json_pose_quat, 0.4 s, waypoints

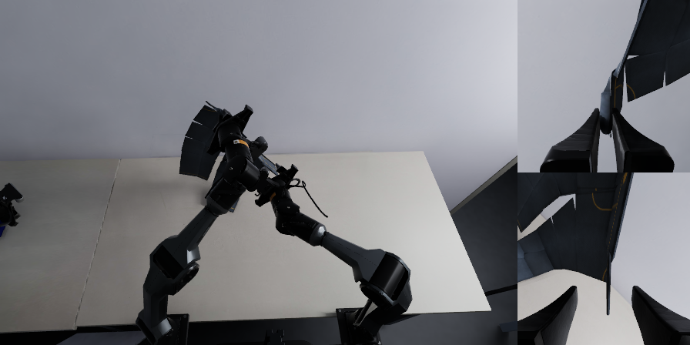R 408 -39 294, 89 12 -44, 39 -70 60, 60. L 468 91 494, 96 18 -21, -27 69 -67, 11. Camera -109 21 1079, 56 -2 -83, -3 -100 0
{"right": {"position": [0.408, -0.039, 0.294], "rotation": [0.158, 0.768, 0.357, 0.507], "gripper": 0.060}, "left": {"position": [0.468, 0.091, 0.494], "rotation": [0.605, -0.352, 0.692, -0.177], "gripper": 0.011}}

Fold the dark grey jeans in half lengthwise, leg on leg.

{"right": {"position": [0.426, -0.040, 0.285], "rotation": [0.161, 0.770, 0.350, 0.508]}, "left": {"rotation": [0.604, -0.352, 0.693, -0.176], "gripper": 0.000}}
